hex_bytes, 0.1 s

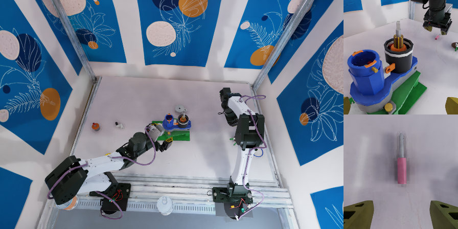R 405 930 580, 49 87 6, 11 1 -99, 52. L -18 822 423, 71 25 66, 68 0 -73, 88. Camera 991, 2 84 55, 100 -3 0

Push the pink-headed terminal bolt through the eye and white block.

8008008008087FF80473D8008008008008008000C6
